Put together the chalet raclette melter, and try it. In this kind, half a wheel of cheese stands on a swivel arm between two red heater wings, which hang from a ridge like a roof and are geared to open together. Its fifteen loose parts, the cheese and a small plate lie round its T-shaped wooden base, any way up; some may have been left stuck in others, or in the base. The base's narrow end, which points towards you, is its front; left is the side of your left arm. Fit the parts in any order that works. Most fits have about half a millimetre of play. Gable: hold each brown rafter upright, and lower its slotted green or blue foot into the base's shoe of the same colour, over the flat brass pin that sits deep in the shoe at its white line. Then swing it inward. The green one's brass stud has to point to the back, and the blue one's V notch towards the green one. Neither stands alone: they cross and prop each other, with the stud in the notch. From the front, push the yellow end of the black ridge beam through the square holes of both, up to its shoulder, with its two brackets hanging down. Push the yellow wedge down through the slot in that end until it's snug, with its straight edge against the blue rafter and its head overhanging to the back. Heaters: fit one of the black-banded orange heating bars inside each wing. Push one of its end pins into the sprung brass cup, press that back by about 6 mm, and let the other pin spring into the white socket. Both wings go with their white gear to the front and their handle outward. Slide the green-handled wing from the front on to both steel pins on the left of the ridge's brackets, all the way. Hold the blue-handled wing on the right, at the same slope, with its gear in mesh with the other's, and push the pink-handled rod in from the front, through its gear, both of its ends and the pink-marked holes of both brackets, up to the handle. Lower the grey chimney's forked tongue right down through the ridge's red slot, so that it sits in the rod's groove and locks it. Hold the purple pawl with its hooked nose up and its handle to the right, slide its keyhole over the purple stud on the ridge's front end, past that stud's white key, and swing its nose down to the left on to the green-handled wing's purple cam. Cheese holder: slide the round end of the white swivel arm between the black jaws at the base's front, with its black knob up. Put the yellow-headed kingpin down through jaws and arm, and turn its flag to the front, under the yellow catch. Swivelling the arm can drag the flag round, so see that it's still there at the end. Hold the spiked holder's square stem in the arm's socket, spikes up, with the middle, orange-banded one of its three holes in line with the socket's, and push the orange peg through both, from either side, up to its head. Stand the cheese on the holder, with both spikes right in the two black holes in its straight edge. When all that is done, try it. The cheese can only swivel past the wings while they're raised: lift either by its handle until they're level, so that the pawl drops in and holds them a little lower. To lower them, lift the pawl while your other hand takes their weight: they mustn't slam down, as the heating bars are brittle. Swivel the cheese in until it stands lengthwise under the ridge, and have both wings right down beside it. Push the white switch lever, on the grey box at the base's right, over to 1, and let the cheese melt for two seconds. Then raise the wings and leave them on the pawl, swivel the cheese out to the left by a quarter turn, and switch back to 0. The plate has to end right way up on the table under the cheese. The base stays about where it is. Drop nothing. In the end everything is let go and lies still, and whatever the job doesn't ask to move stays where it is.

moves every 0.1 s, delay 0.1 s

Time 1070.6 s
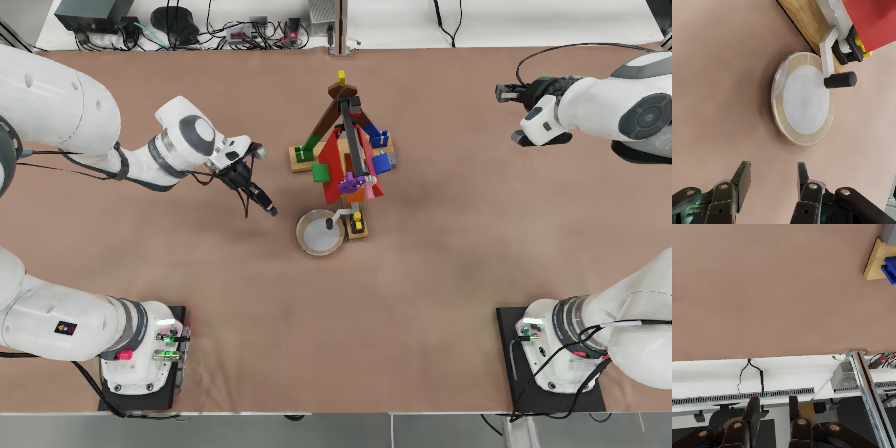C570 R593662398482563575402492484024e648566268 L447716339552576460552435445040e381573300

L474491484513525498500
L477492486512525498500
L479492488512525497500
L481492490512525497500
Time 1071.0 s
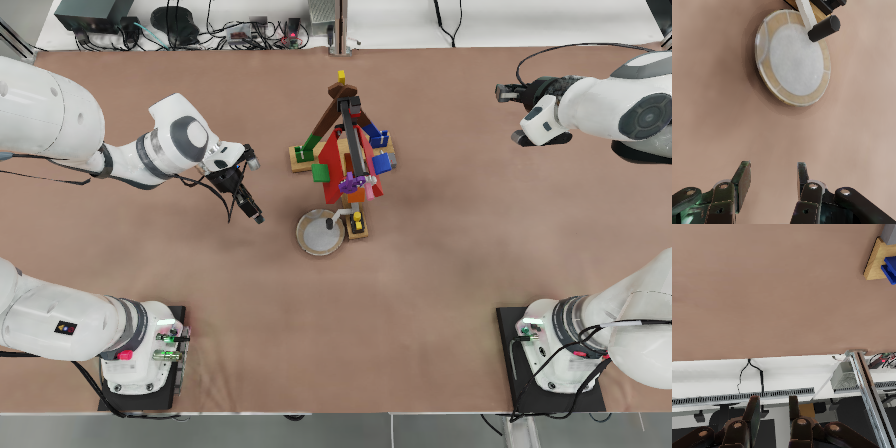C570 R593662398482563575402492484024e648566268 L439715335541580457536442427040e380570294

L483493491513526497500
L486493491513526497500
L489492491513526497500
L492492492513526497500
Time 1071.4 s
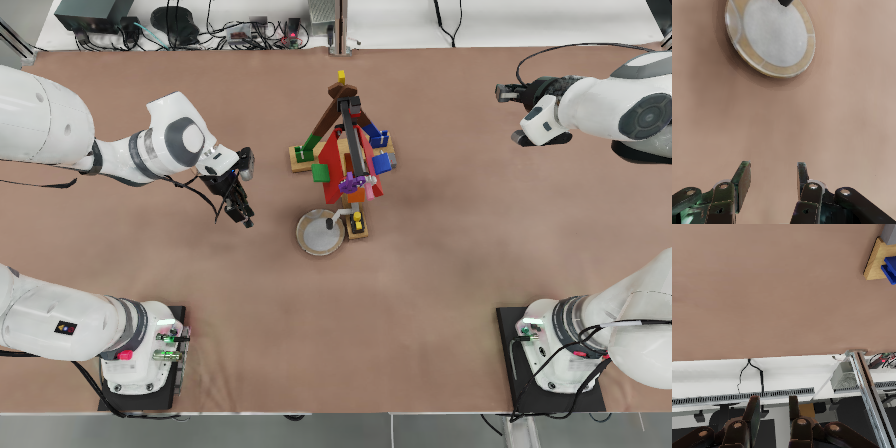C570 R593662398482563575402492484024e648566268 L433714332532584457516450415040e378568289

L494493494513526497500
L495494496513527496500
L497494497513527496500
L498495499513527496500
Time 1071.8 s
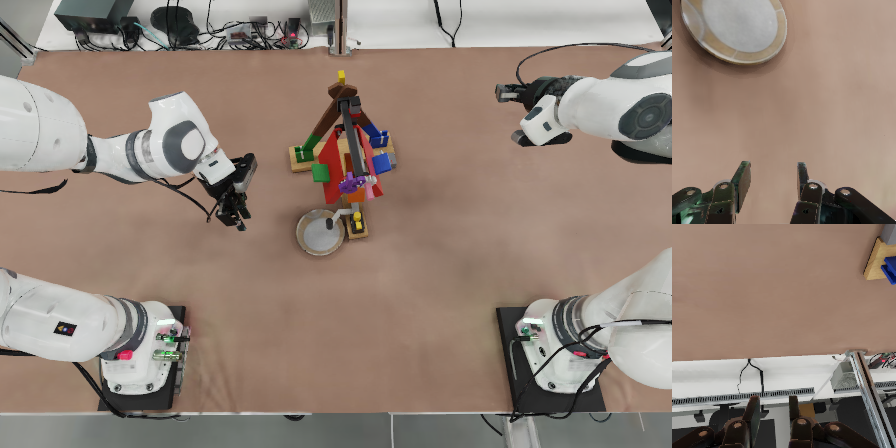C570 R593662398482563575402492484024e648566268 L430712330524588458492459409040e378567285

L500496500514526496500
L503496502514526496500
L504496502514527496500
L506495503514527496500
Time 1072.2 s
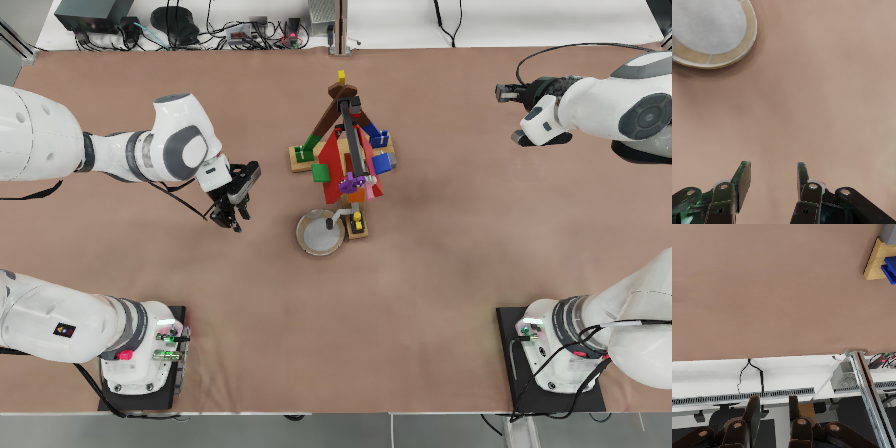C570 R593662398482563575402492484024e648566268 L429711329516591462468468411040e378566281

L508495503514527496500
L510495504513527495500
L511495504513527495500
L513495504513527495500
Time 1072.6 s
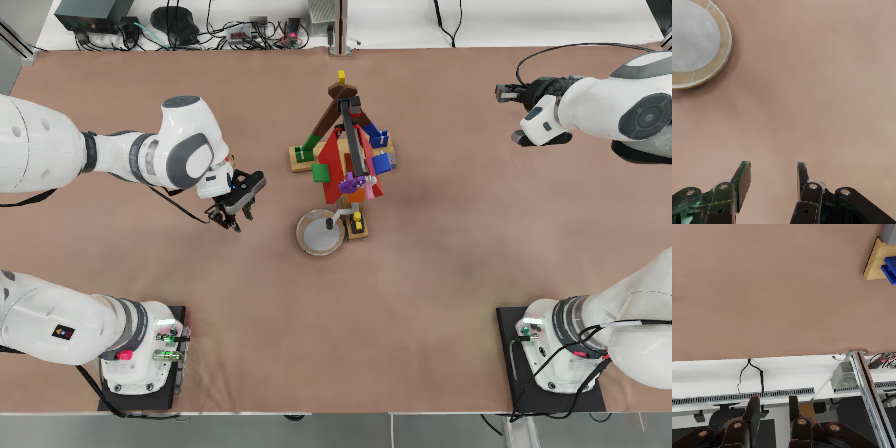C570 R593662398482563575402492484024e648566268 L431710329510594468446479419040e378565277

L514495505513527496500
L517495504513528496500
L519495504513528496500
L521495504512528495500
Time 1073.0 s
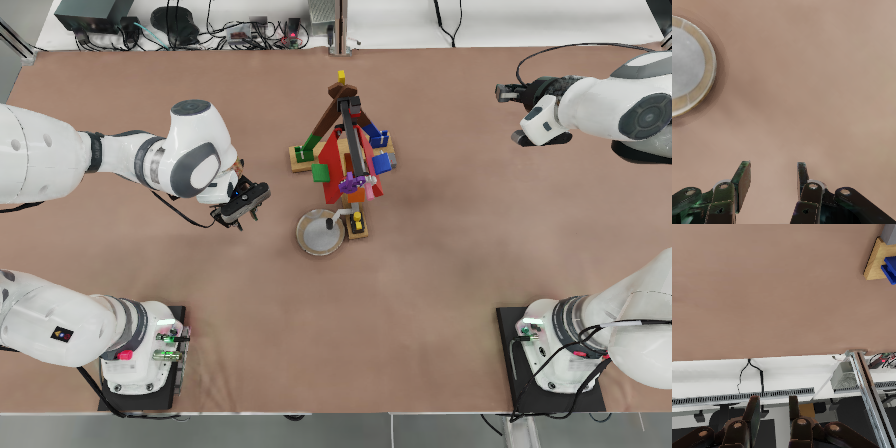C570 R593662398482563575402492484024e648566268 L434710329506597476426488434040e378565275

L522495505512528495500
L523495505512528495500
L525495505512528495500
L527495504512528496500
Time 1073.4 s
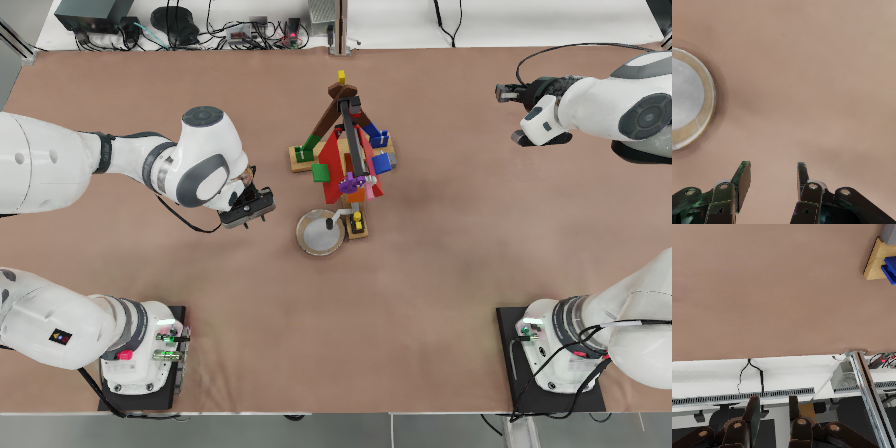C570 R593662398482563575402492484024e648566268 L439709330504599484411496454040e379565273

L528494503512527496500
L531495503511527496500
L532495503511528495500
L535496503511528495500
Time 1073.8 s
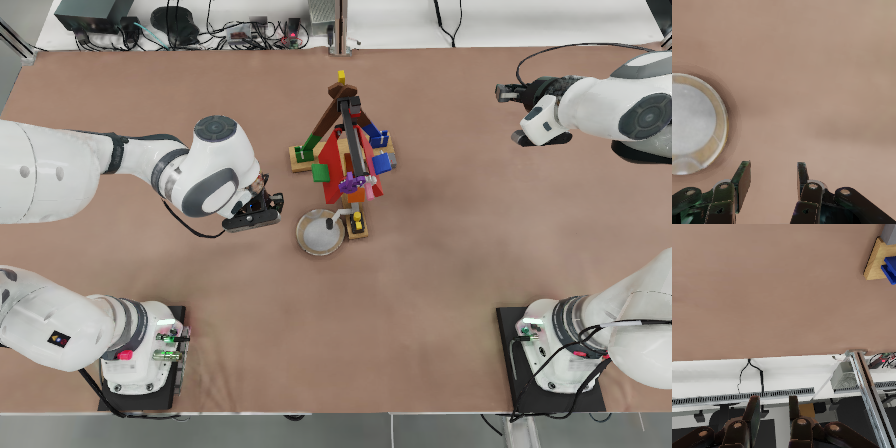C570 R593662398482563575402492484024e648566268 L445708331503600493402501478040e380565272

L537496502510528496500
L539498501510528496500
L542499501509528496500
L546501501509528496500
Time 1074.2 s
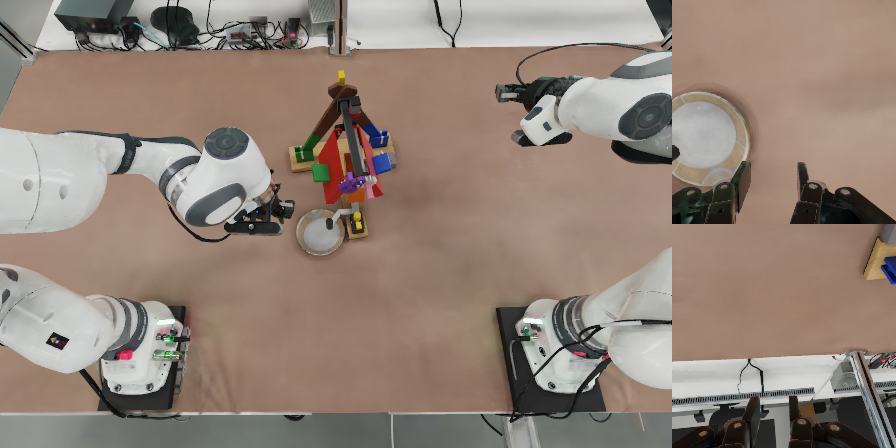C570 R593662398482563575402492484024e648566268 L452706331504600503400504504040e381565272

L549502501508528496500
L553504501508528496500
L556505500507528496500
L558507500506526496500
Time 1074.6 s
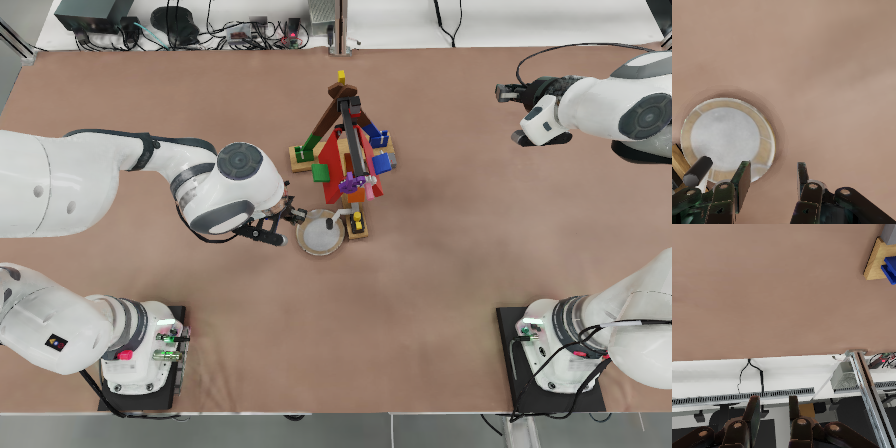C570 R593662398482563575402492484024e648566268 L461705331507599512405503530040e382565273

L556507499505524496500
L552508499504521496500
L541507499501514496500
L537507499501511496500
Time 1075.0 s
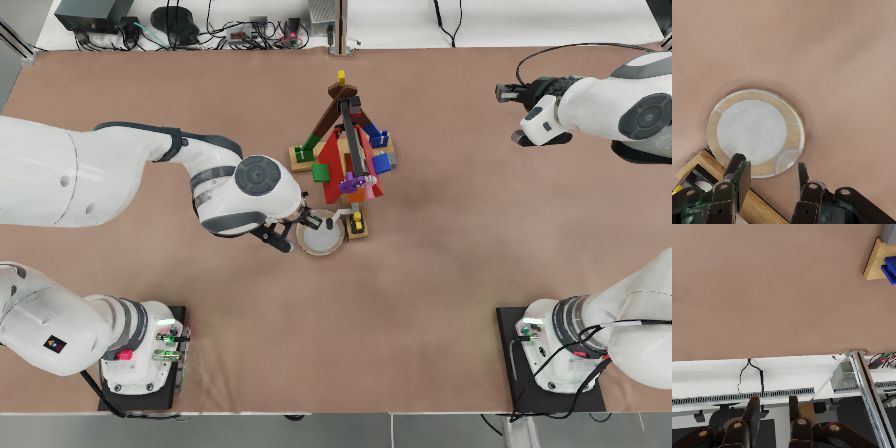C570 R593662398482563575402492484024e648566268 L472706331511598517414501550040e386567278

L534505500501510497500
L533505500501510497500
L532505499501508497500
L530505499500507497500
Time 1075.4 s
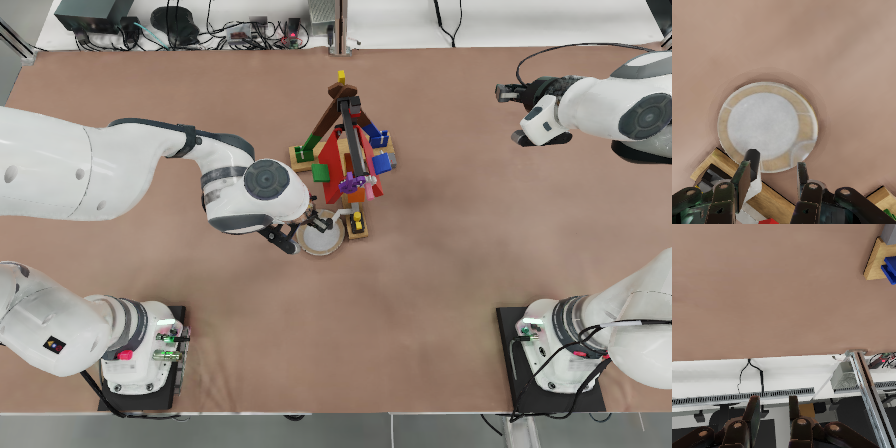C570 R593662398482563575402492484024e648566268 L477707331513597519418499558040e388568281

L529505500500507497500
L529505500500507496500
L528506500500507496500
L525506500500505497500
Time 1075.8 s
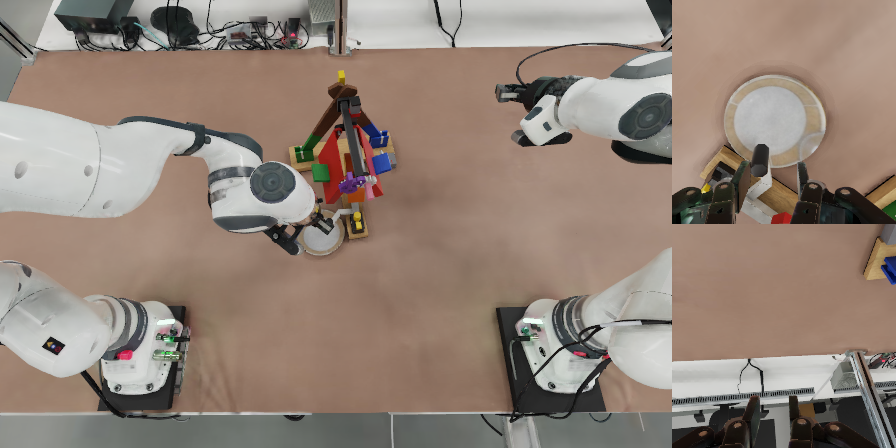C570 R593662398482563575402492484024e648566268 L480707331514597520422499562040e389569283

L522505500499504497500
L521505500499503497500
L519504500499502497500
L518504499499502497500
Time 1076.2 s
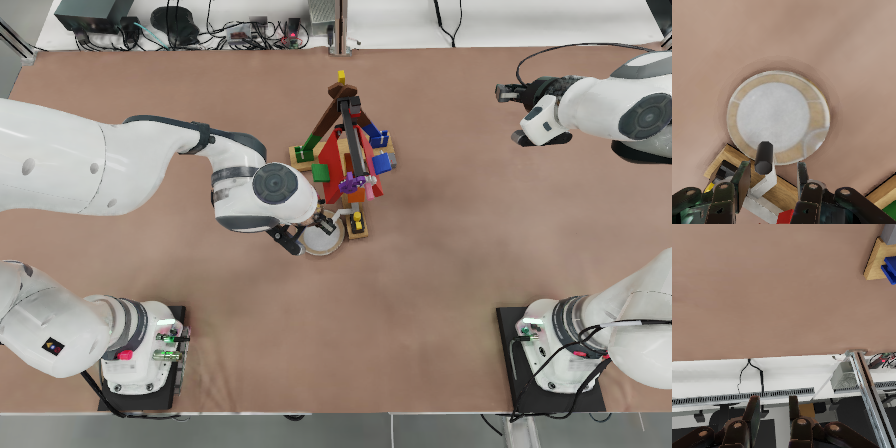C570 R593662398482563575402492484024e648566268 L481707331515597520423498564040e390569284

L518504499499502497500
L518504499499502497500
L518504499499502497500
L518504499499502497500
L518504499499501497500
L516504499498501497500
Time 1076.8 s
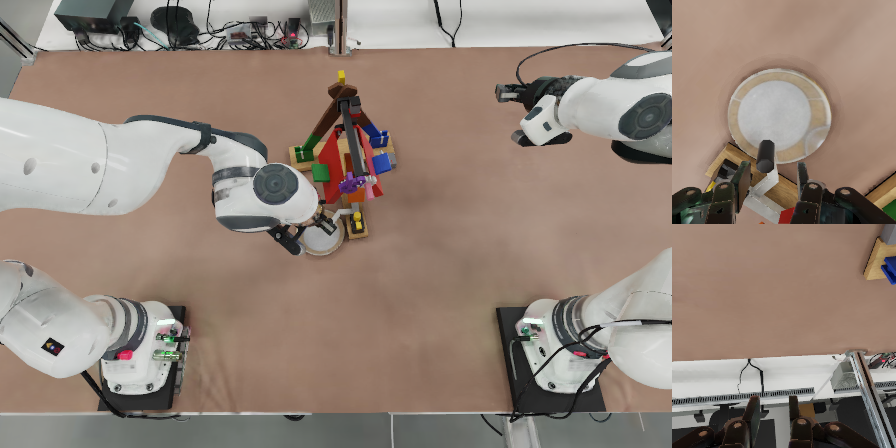C570 R593662398482563575402492484024e648566268 L482707331515597520424499564040e390569284

L514504499
L512503500
L511503500
L511502500
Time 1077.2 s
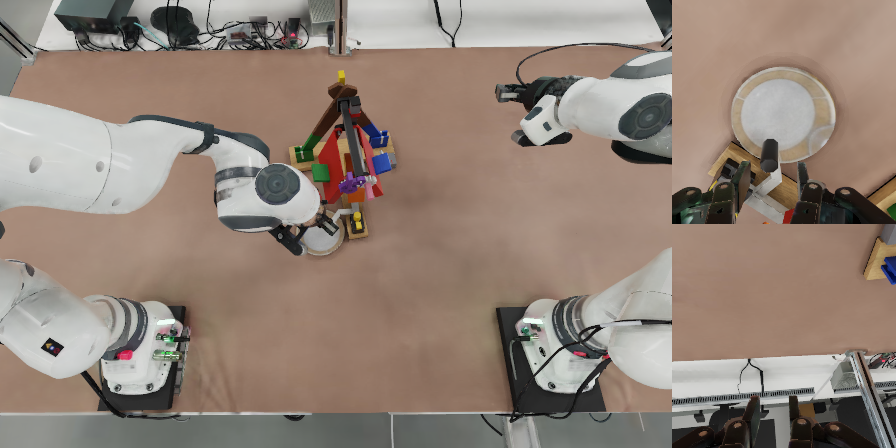C570 R593662398482563575402492484024e648566268 L483707331516597520424499564040e391570285

L511502500
L511502500
L511502500
L511502500
L510503500
L507503499
L504502499
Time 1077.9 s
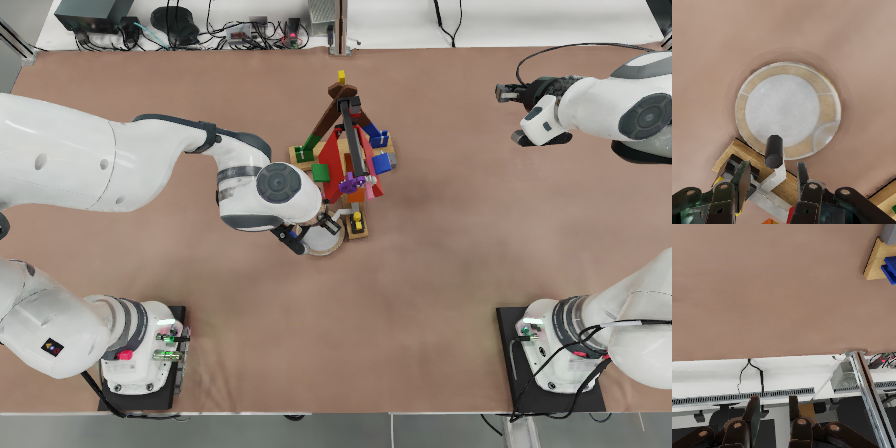C570 R593662398482563575402492484024e648566268 L485708331517597519424501565040e392570286

L502501499
hold
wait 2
L503509502
L505519504
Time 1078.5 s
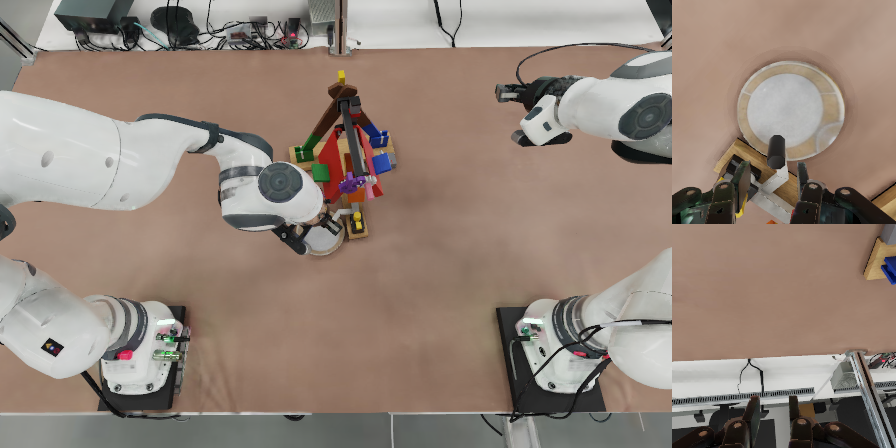C570 R593662398482563575402492484024e648566268 L486708331518597518424502565040e393571287

L505519504
L506523504
L507522504
L506520504
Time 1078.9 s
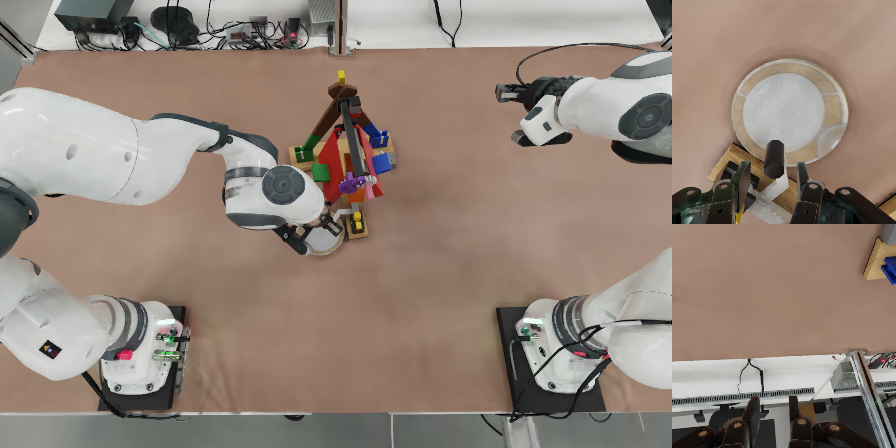C570 R593662398482563575402492484024e648566268 L486714332518597518425501566040e395573291

L506515503
L505512502
L505509502
L504508502
